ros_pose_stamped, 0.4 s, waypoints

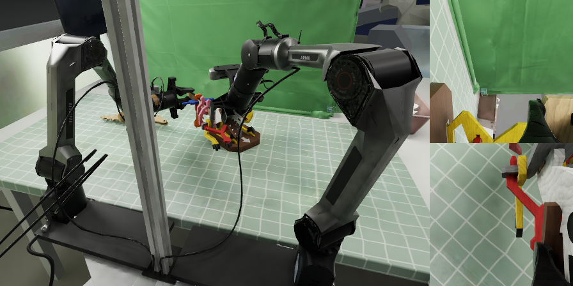R 261 -49 189, 32 35 -88, 69 -72 -3, 27. L 465 149 155, 85 -53 -3, 3 -1 100, 24. Camera -390 -207 531, 81 25 -54, 29 -96 0
right_pose: {position: {x: 0.2608, y: -0.0492, z: 0.1894}, orientation: {x: -0.902, y: -0.357, z: -0.220, w: 0.104}}
right_gripper: {position: 0.0271}
left_pose: {position: {x: 0.4655, y: 0.1488, z: 0.1546}, orientation: {x: 0.626, y: 0.352, z: 0.335, w: 0.610}}
left_gripper: {position: 0.0236}

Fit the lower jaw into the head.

right_pose: {position: {x: 0.2608, y: -0.0492, z: 0.1894}, orientation: {x: -0.901, y: -0.357, z: -0.222, w: 0.105}}
right_gripper: {position: 0.0000}
left_pose: {position: {x: 0.4668, y: 0.1513, z: 0.1546}, orientation: {x: 0.625, y: 0.350, z: 0.342, w: 0.608}}
left_gripper: {position: 0.0000}
